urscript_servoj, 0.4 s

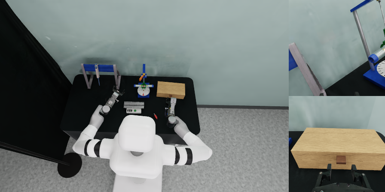R joints 19 42 -54 -91 52 -8 -40, 547 -233 68, 96 -2 -27, -3 -100 0, 45. L joints -12 35 25 -82 -14 -7 1, 585 226 126, 95 -31 -9, -32 -88 -36, 69. Camera -157 -39 1333, 49 3 -87, 8 -100 1
servoj([0.3264, 0.7404, -0.9443, -1.5796, 0.9041, -0.1392, -0.7030]) # right
rq_move(91) # right
servoj([-0.2018, 0.6034, 0.4449, -1.4263, -0.2472, -0.1170, 0.0151]) # left
rq_move(0) # left

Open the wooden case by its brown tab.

servoj([0.3338, 0.7312, -0.9417, -1.5675, 0.9037, -0.1353, -0.6987]) # right
rq_move(88) # right
